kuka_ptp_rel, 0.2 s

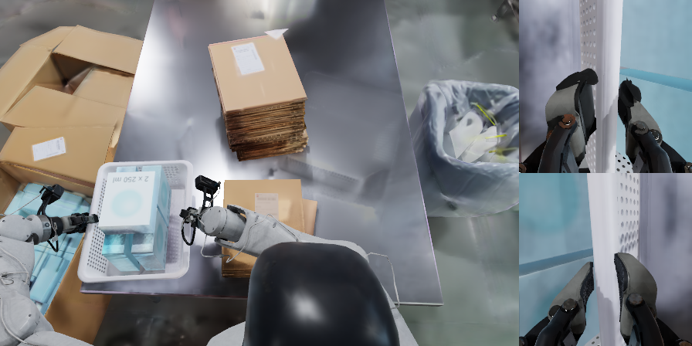R joints -14 -105 -5 -51 55 35 2, 464 279 145, 38 60 -70, -2 -75 -66, 17. L joints 32 -20 -18 -41 -39 -32 -63, 435 565 147, 46 -48 -75, 14 -79 59, 17. Camera 56 55 1225, 47 0 -89, 3 -100 2

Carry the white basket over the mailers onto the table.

R: PTP_REL {A1 0.20, A2 0.19, A3 0.15, A4 -0.31, A5 0.06, A6 0.13, A7 -0.02}
R: GRIP(0.0)
L: PTP_REL {A1 -0.06, A2 0.40, A3 -0.03, A4 -0.68, A5 0.01, A6 0.23, A7 0.16}
L: GRIP(0.0)
